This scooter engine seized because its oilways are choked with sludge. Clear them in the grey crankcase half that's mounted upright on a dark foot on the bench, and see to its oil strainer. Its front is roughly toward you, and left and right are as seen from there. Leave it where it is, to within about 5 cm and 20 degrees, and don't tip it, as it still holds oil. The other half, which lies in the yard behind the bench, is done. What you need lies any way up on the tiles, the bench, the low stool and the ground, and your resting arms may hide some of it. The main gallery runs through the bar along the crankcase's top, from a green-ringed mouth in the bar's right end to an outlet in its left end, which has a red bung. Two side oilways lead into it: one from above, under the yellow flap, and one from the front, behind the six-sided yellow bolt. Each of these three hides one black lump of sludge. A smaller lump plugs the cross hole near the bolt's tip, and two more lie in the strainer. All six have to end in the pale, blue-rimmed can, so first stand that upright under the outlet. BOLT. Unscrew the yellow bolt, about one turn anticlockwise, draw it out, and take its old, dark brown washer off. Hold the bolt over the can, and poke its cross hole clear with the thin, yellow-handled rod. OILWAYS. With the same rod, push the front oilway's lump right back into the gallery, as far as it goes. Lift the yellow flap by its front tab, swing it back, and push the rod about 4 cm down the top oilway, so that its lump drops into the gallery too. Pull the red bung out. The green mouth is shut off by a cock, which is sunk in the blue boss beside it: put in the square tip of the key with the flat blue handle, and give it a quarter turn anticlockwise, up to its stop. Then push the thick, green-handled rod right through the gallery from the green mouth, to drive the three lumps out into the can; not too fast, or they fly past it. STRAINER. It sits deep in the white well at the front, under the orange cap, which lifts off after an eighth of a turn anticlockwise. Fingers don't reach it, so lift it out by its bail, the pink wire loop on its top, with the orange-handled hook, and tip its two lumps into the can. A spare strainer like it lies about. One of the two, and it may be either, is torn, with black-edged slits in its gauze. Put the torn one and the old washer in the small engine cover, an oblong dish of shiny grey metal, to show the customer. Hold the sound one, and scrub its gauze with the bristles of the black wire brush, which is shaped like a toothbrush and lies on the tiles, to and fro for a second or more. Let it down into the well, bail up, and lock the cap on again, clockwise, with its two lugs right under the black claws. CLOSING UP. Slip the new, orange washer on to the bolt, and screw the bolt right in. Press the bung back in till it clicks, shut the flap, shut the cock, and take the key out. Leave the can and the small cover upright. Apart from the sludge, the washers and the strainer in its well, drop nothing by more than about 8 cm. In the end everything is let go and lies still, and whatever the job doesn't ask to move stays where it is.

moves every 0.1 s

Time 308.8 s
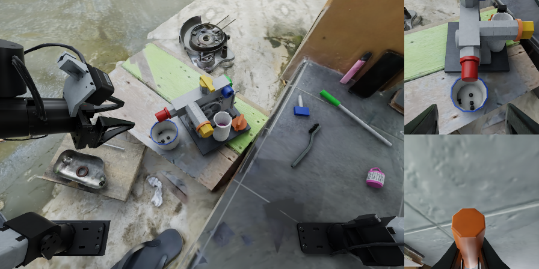C567 R663631280482591538418507443015 L461589294567563539551499414055

R436461520521456489490
R427471517521454493490
R426474516521454494490
R426473515522455494490
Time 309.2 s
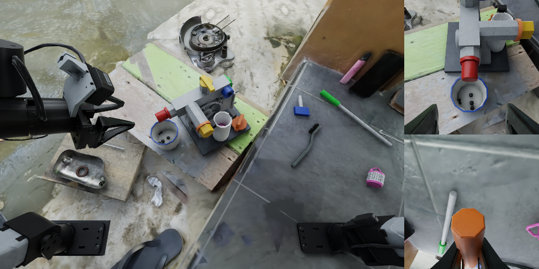C567 R645623284477588541453527416015 L461589294567563539551499414055

R426471515523455494490
R427470515523456494490
R428470515524456495490
R428471514524456495490
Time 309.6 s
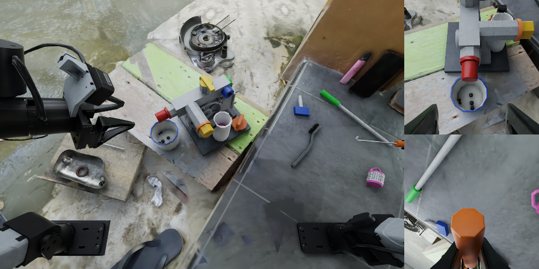C567 R629616288470585544492543410016 L461589294567563539551499414055

R428471514525457496490 L499499503501498500500
R429471513525457496490 L498498506502496501500
R430470513526458496490 L498495514505490500500
R431470513526458497490 L499491521508485500500
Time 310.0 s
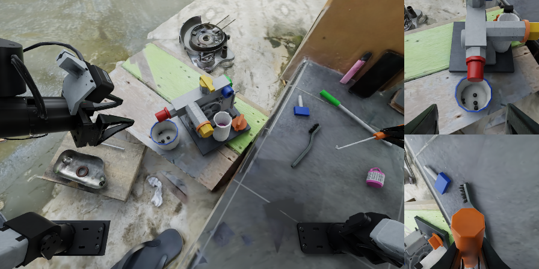C567 R608608293460580544541559431016 L461589296565563543555501416055

R431470513527459498490 L506487523511478498500
R432471513527459498490 L512484522513473495500
R432471513528459499490 L518484517512471493500
R433470514529459499490 L519483515512470491500
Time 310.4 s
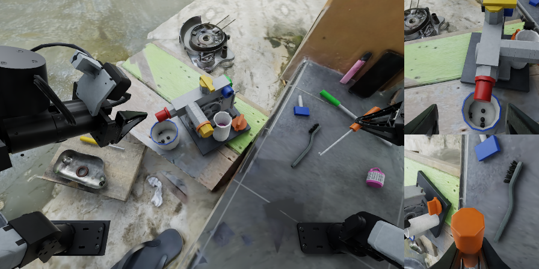C567 R589601297449575541570565469016 L467588299556558559569508428055

R434468514530459499490 L521484512510470490500
R435466515531459500490 L522489510509471490500
R435463515532459501490 L522493508507472491500
R434460515533459502490 L521494507507473492500
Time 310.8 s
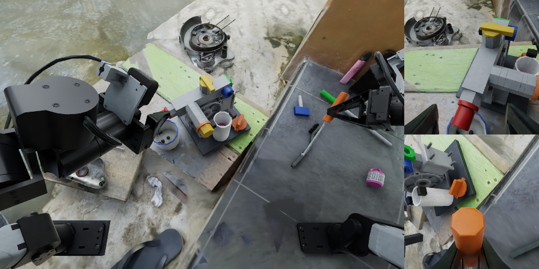C567 R572596300438570536578562511016 L477587298548551571580508441055

R433460513533458504490 L521492506508474492500
R433462511532458505490 L523487506509475491500
R434465509531458507490 L525483505510476491500
R434465506530457508490 L525482504510476491500
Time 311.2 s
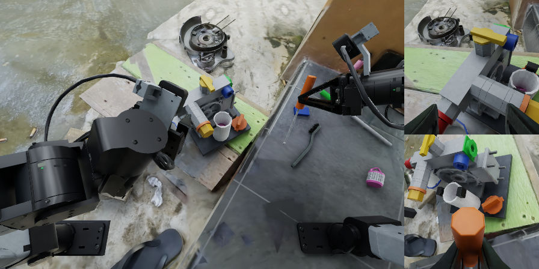C567 R550586304426563525561547563016 L488590297533547582590509458055

R434465504530457509490 L524485503509476493500
R435464501530457511490 L522488502509477494500
R436465498529457513490 L522492500508478496500
R437466497528457514490 L523496498507480498500
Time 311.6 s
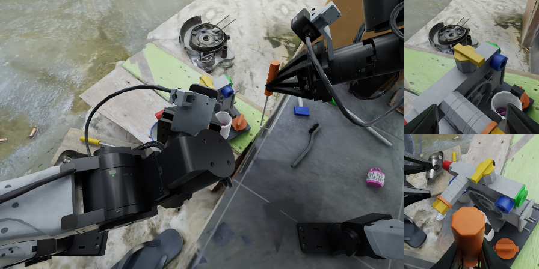C567 R530579306418556509528526592016 L500589296521540589596507475055

R437466502529459515490 L527496497506483497500
R437467505529461515490 L530495497505485496500
R455488502520472513490 L523494498505488496500
R473509498511482510490 L515494498504490496500
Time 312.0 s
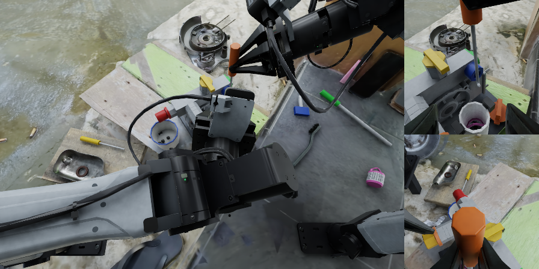C567 R513574311413550496496500600016 L513589296513537592599501485055

R490521492501489507490 L503496498503493499500
R494521491497492506490 L499496499503495500500
R495513491497493507490 L497496499503496502500
R495510490496494507490 L497497499503497502500
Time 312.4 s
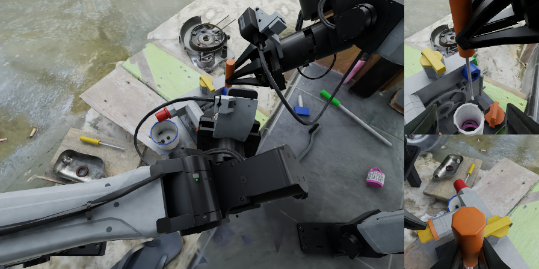C567 R513582310414551494493499600016 L514588296512537592599499488055

R495503490496494507490 L497497498503497503500
R495497491496494507490 L497497498503498503500
R495494491497494507490 L497497498503498503500
R495494491496494507490 L498497499503498502500
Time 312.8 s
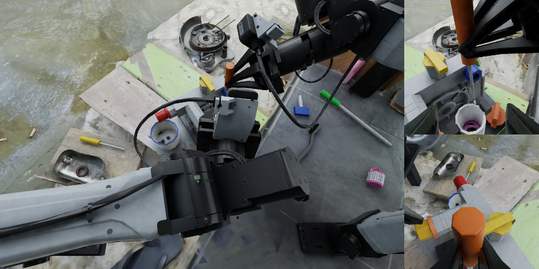C567 R513583310414551494492499600016 L513588296510536593599500489055

R495494491496495507490 L499498500
R495494491496495507490
R495494491496495507490
R496496492496496506490
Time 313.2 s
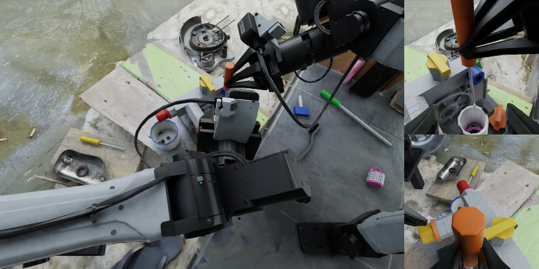C567 R512582309413548492490500600016 L513588296508534594600501491055

R497498494497497504490
R498500496498498502490
R499500498
hold
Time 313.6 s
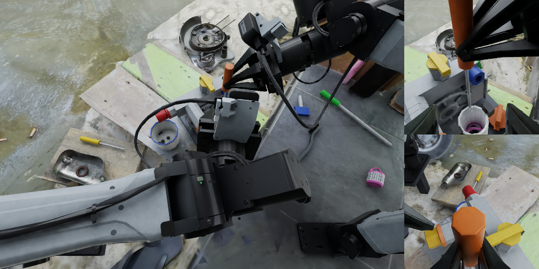C567 R512582308411545489488501599016 L513588296508534594600501491055

hold
hold
hold
R499501502502500501490 L496503498500503514500
R499501504504500502490 L491505497500505528500
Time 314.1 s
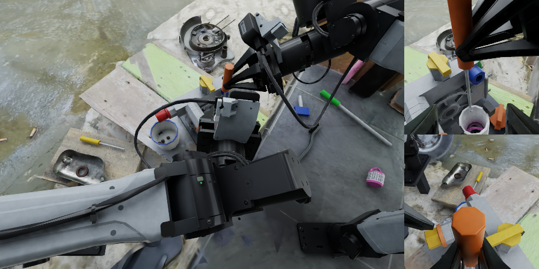C567 R512582308411545489488501599016 L513588295508534594599505490055

R499504503505500503490 L490505497500508537500
R500505502505500503490 L490506497500509542500
R502506501505500502490 L491505498501510545500
R503504501505500502490 L492503498501511546500
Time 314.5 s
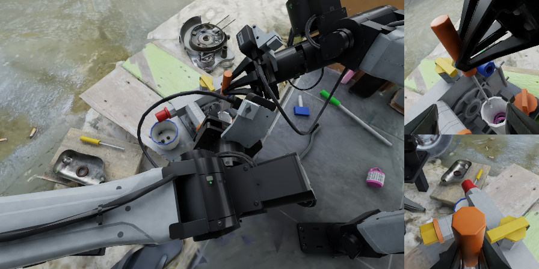C567 R512587308411544489487500599016 L512588295503537593590539481055

R503504502504500502490 L492502497501512549500
R503504503504500502490 L492501497501513551500
R502505505504500502490 L492500497500514553500
R502506507503501502490 L492500497500514555500
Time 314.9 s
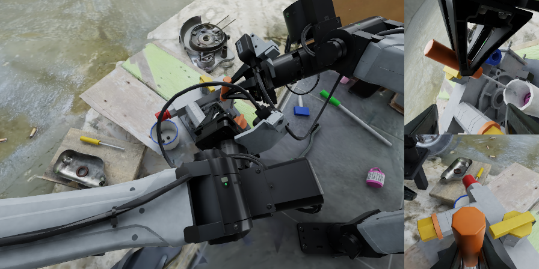C567 R512590308411544488486499599016 L511588293499537593561574471055

R502508507503501501490 L493499498499515556500
R503511507 L493499498499515557500
R503511506 L493499497499516558500
R503510506 L494499497499516558500
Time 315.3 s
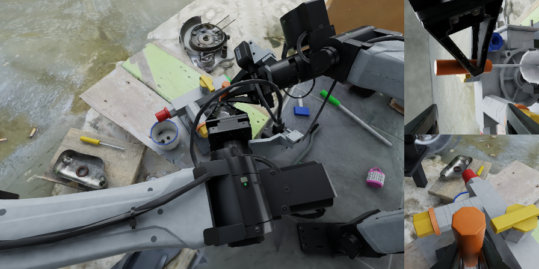C567 R512594308411544488486498599016 L511587293494537593513592464055

R503509506 L495499498498516558500
R503509506501502500490 L496498499498515558500
R503509505 L495499500497515557500
R503509505 L494499500497514557500
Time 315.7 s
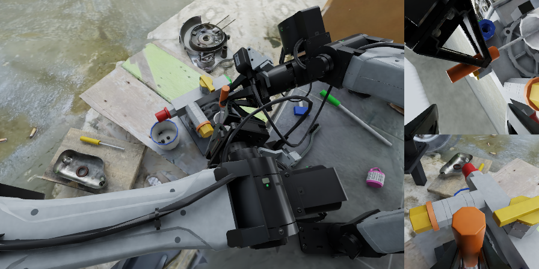C567 R512597307411544488486498599016 L512586292490536593461585463055

R504508504499502500490 L494500500497514556500
R504507503 L495500500497514554500
R504505503498502499490 L495500500496513552500
R504503503 L496500500496512550500
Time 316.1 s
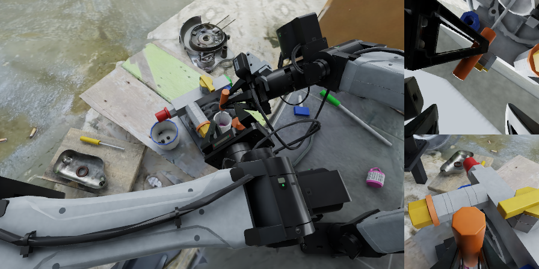C567 R512599307411544488486499599016 L512585292486533593423556468055

R503500504 L498500500496511545500
R503500504 L498502500496510541500
R503499504 L499502500496509537500
R503499503500502500490 L500502501497509535500
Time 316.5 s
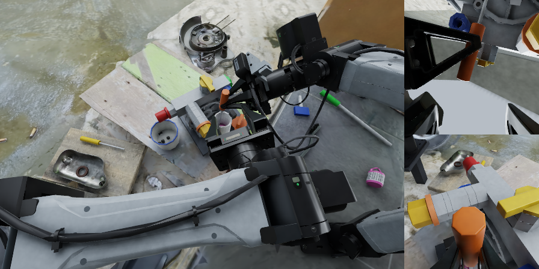C567 R512599307411544488486499599016 L513585292484532593407526475055

R503499500 L499502500497508532500
R502499497 L499503500497507529500
R501498494 L499502500498505521500
R500496493 L498503500499503514500
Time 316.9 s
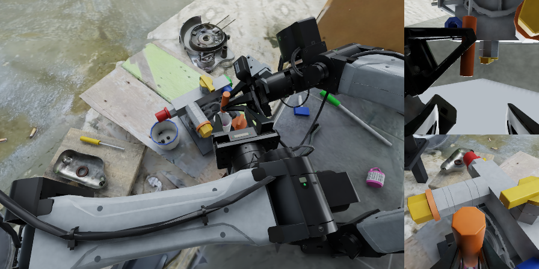C567 R513602306411544488487502599016 L514585292483531594402506481055

R500493492 L497503500500501509500
R500490492 L497503500500501507500
R500489495503500500490 L497503500500501507500
R499490496 L497502500500501506500
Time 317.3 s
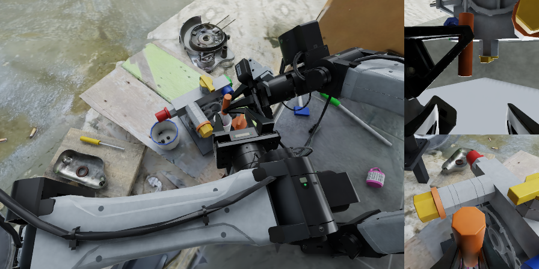C567 R513602305411544488488502599016 L514585293483531594402503481055

R499492496 L496503500500500505500
R499493496501500500490 L497503500500500504500
R500492495 L497503500500500503500
R500490494500500499490 L498504500
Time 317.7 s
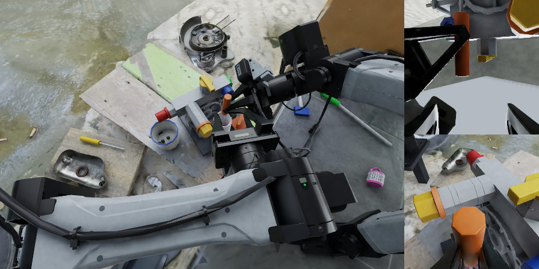C567 R513602305411544488488502599016 L514586292483530594402500482055

R501488493 L499503500
R501485493499500499490
R500482494
R500479494500500499490
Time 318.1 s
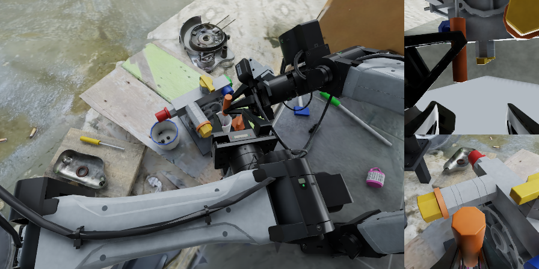C567 R514601305411545487488504599016 L513586292482530594402499482055

R500477494
R500475493499500499490
R500473493
R500473493
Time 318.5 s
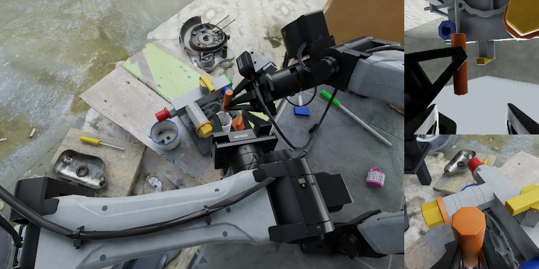C567 R514597305412545487488505599016 L513586292482530594402499482055

R500472493
R499471493
R499469492
R499469492
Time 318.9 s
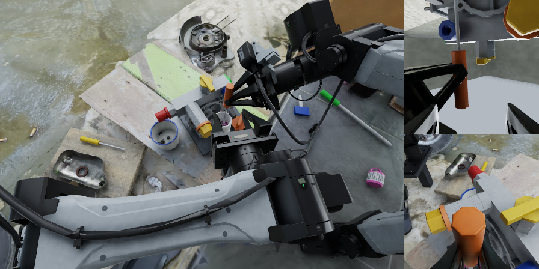C567 R514592305412546487488506599016 L513586292482530594402499482055

R500469491499499500490
R500468491
R500467490
R500469490
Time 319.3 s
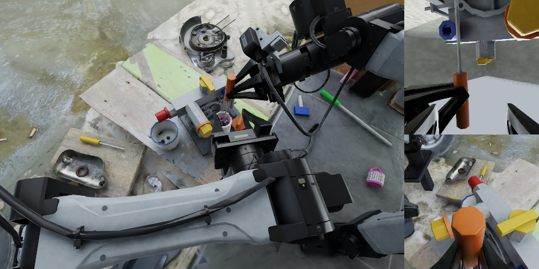C567 R513586305412546487488506599016 L513586292482530594402499482055

R500469490
R500468490
R500469490
R500470490498500500490
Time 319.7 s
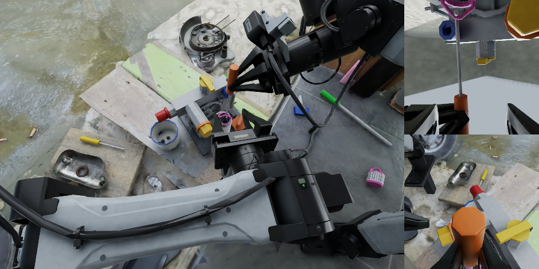C567 R514580305412546487488506599016 L514586292482530594402499482055

R500470491
R499468493
R498466495501499500490
R498468496501499501490
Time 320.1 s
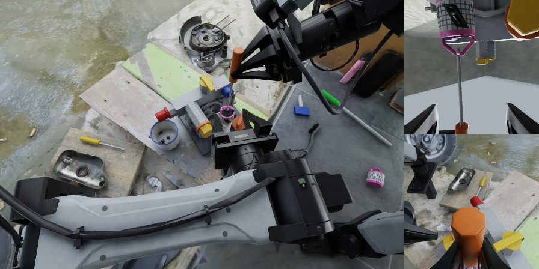C567 R514569305412545488489504599016 L514586292482530594402499482055

R497472497501499501490
R497475498501499501490
R497479499502499501490
R497483499
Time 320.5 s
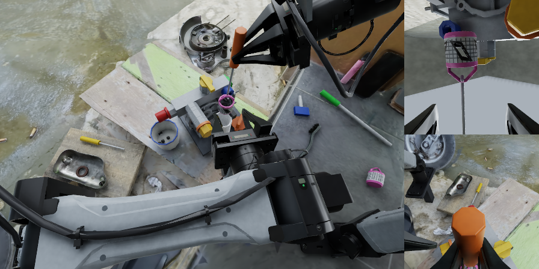C567 R513562306411544489489501599016 L514586292482530594402499482055

R497489497
R498493497
R498496496
R498496495
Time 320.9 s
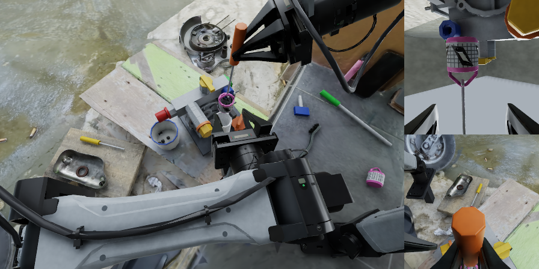C567 R513561307411545489489502599016 L514586292482530594402499482055

R498495496
R498495496
R498495496
R498496497
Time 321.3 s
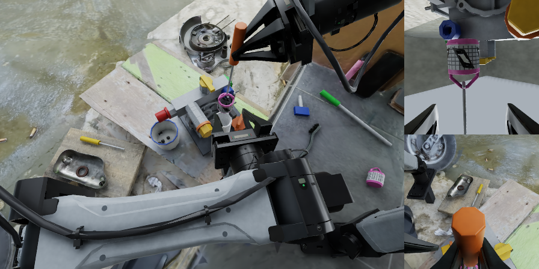C567 R513560306411545489488501599016 L514586292482530594402499482055

R499497498
R500498499
hold
hold
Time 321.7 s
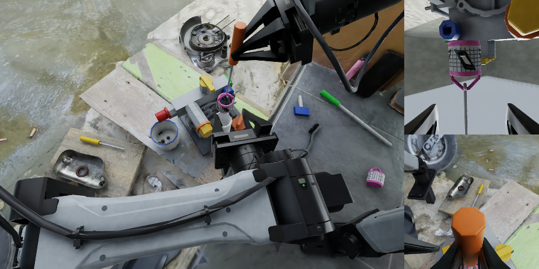C567 R512560306411545489488501599016 L514586292482530594402499482055

hold
L503501503500500499500
L506503506500499497500
L507506511500499497500
L507511514500499498500
L504518518500498501500
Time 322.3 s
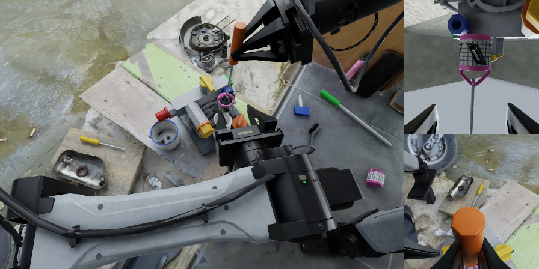C567 R512560306411545489488501599016 L516585294484530594402505482055

L502521520499497502500
L500522520499497504500
L499523519499497505500
L498523518499498505500
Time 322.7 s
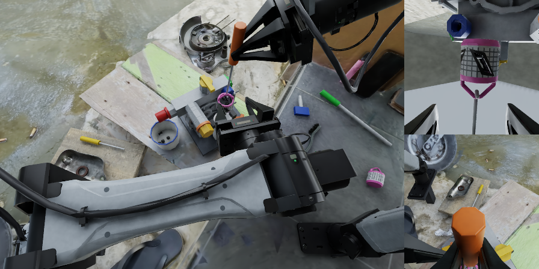C567 R512560306411545489488501599016 L516587299482530594402506479055

L496522516498498506500
L496520515498498506500
L496515515499498504500
L496516514499498504500
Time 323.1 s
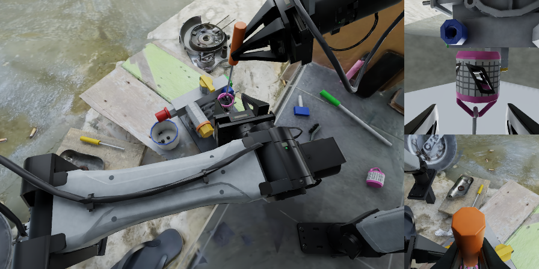C567 R512560306411545489488501599016 L514589303479530593403504477055

L496517513499498504500
L496515511499498504500
L496515510498498504500
L496515507498499504500
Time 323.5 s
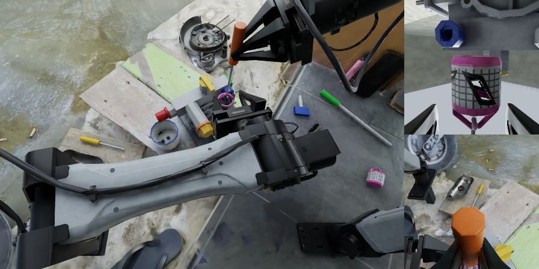C567 R512560306411545489488501599016 L513590306478530593403503476055

L497515506498499504500
L498515504499499504500
L498513504499499503500
L498513504499499503500
L498513504499499503500
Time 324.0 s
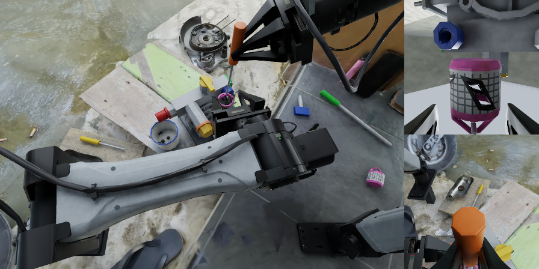C567 R512560306411545489488501599016 L513590306478530593403502476055

L498513503499499503500
L499511502499500503500
L500507501
hold
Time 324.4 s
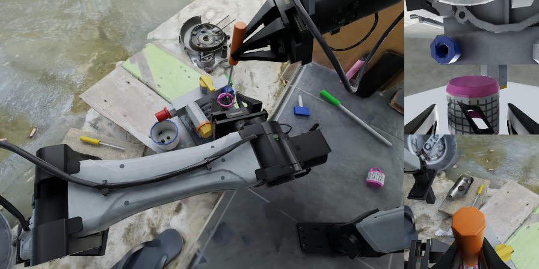C567 R512560306411545489488501599016 L513594307476530592403500475055

hold
hold
hold
hold
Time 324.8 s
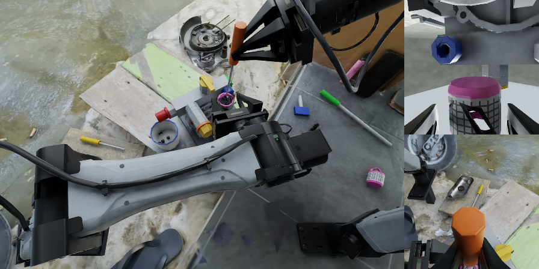C567 R512560306411544489488501599016 L513594307476530593403500475055

hold
hold
L500499500500500500460
L500499500500500500460
L500499500500500500463
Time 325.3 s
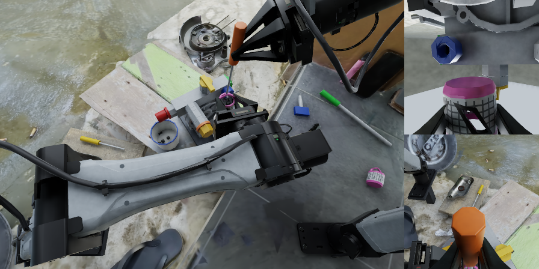C567 R512560306411544489488501599016 L513594307476530593403499476036

L500499500500500500465
L500499500500500500465
L500499500500500500465
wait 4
R500501501502500501490
R499501503
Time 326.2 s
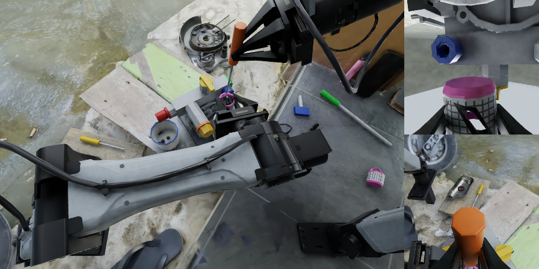C567 R512560306411544489488501599016 L513594307476530593403499475036

R499504503
R500506504500500500490
R500506506
R501505508498500499490
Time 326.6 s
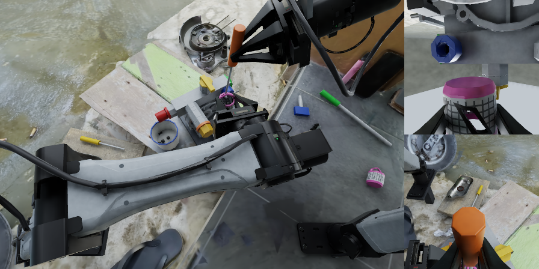C567 R512561306411544489488500599016 L513593307476530593403499475036

R500504513
R498504518
R502505520500501499490
R507503521502503500490
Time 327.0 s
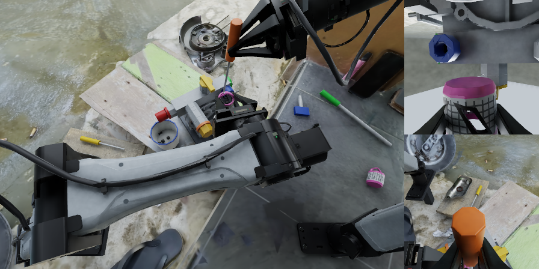C567 R512561309411544489488501599016 L513593307476530592403499475036

R521502517502507500490 L500500498
R530501516502510500490 L499501498499500500490
R539504511499514498490 L499501493499499497490
R542503507497516498490 L500502488499499495490
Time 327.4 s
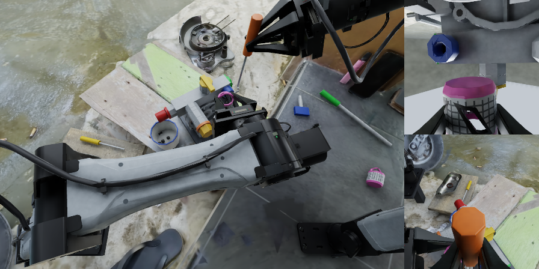C567 R521562313410544498498502600016 L512593307476530592403500474036

R542507503491520496490 L507503480500498488490
R542514502485523495490 L514506471500499482490
R547524499477528494490 L523511464498500474490
R552531497471533494490 L527514461496501468490
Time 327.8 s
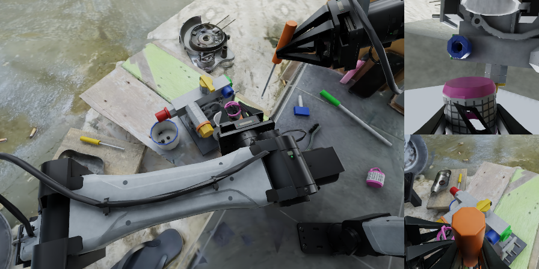C567 R535565311412547511521517596016 L517593299481534592405516475036

R555534493467536495490 L529516457489503462490
R556534490465537496490 L530517453484505457490
R556533489465537497490 L520511447478510456490
R556535488464537499490 L514498444474514454490
